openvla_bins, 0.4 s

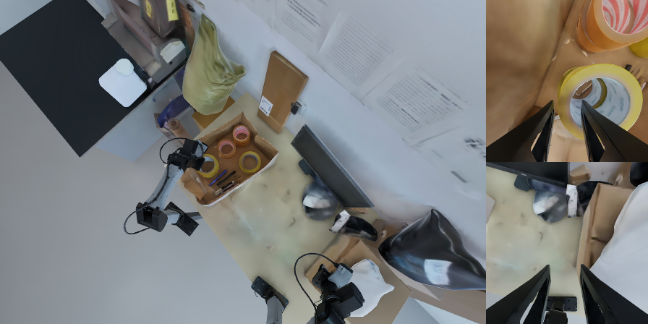R 335 434 856, 28 -20 94, 81 57 -12, 43. L -233 -10 1128, 14 -2 99, 86 49 -11, 41. Camera 1235, 0 -21 -98

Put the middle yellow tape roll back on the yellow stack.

128 128 128 128 128 128 115 128 131 142 128 128 128 108
